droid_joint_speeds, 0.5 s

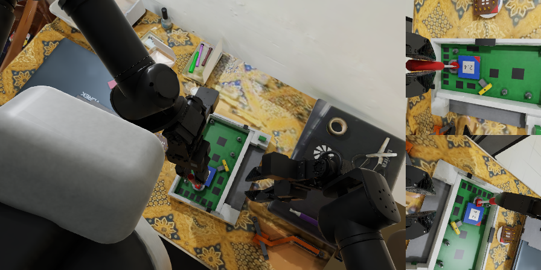R joints -45 -60 66 -107 -10 4 72, 316 -145 75, -29 49 -82, 86 51 0, 25. L joints -106 20 -126 -125 -163 -18 42, 244 -27 99, -15 -18 -97, 27 -95 13, 16. Camera 110 -155 977, 26 19 -95, 60 -80 0

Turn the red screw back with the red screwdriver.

[0.00, 0.00, 0.00, 0.00, 0.00, 0.00, 0.00, 0.73, -0.13, -0.17, -0.12, 0.15, -0.13, 0.41, 0.01, 1.00]
